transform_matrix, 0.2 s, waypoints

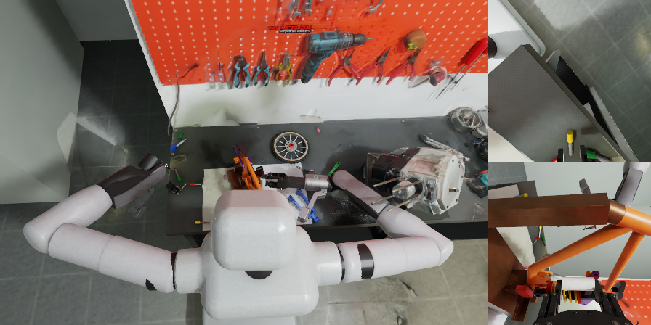R 329 -63 179, 18 98 -10, 7 9 99, 45. L 361 288 56, 15 -11 -98, 60 80 0, 24. Camera -117 42 1152, 47 -3 -88, -5 -100 1
right matrix: -0.981 0.068 0.182 0.329 0.188 0.092 0.978 -0.063 0.049 0.993 -0.103 0.179; gripper: 0.045
left matrix: -0.789 0.596 0.152 0.361 0.585 0.803 -0.115 0.288 -0.191 -0.002 -0.982 0.056; gripper: 0.024

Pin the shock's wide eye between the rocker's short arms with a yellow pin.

right matrix: -0.987 0.094 0.128 0.336 0.132 0.044 0.990 -0.061 0.088 0.995 -0.056 0.186; gripper: 0.031
left matrix: -0.789 0.596 0.152 0.361 0.585 0.803 -0.114 0.288 -0.190 -0.001 -0.982 0.056; gripper: 0.023
